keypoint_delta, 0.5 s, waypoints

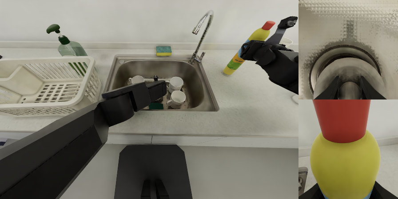R 458 251 426, 20 28 94, 98 0 -20, 46. L 54 610 406, -3 96 28, 99 -1 14, 28. Base. Camera 413, 0 86 51, 100 0 0

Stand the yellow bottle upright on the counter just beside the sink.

R478510468504501497491502501 L497501501472500496527500503 B500500500
